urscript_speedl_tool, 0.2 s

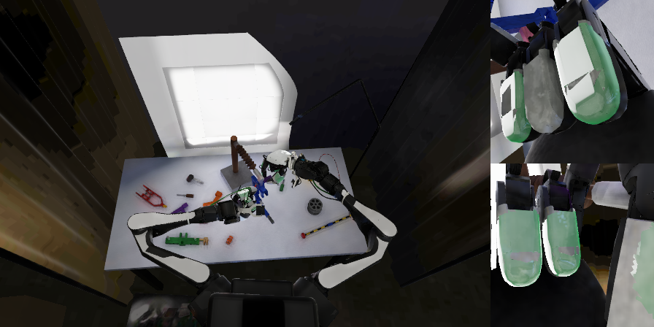R 90 1031 622, -79 44 -44, 49 2 -87, 17, tips 45 98 72, 49 54 77, 24 79 11, 36 79 -5, 51 78 -21. L 38 1040 576, 39 2 92, 1 100 -3, 0, tips 22 -88 63, 22 -60 66, 16 -78 7, 32 -76 -5, 50 -74 -17. Camera 1306, 0 83 56, 100 0 0

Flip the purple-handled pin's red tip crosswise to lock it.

speedl(in_tool([0.002, 0.001, 0.000, 0.00, 0.00, 0.00]), a=5) # right
rq_move(255) # right
set_thumb([0.000, 0.000, 0.000]) # right
set_index([0.000, 0.000, 0.000]) # right
set_middle([0.000, 0.000, 0.000]) # right
set_ring([0.000, 0.000, 0.000]) # right
set_little([0.000, 0.000, 0.000]) # right
speedl(in_tool([-0.003, -0.001, 0.032, 0.02, -0.01, -0.01]), a=5) # left
rq_move(255) # left
set_thumb([0.000, 0.000, 0.000]) # left
set_index([0.000, 0.000, 0.000]) # left
set_middle([0.000, 0.000, 0.000]) # left
set_ring([0.000, 0.000, 0.000]) # left
set_little([0.000, 0.000, 0.000]) # left
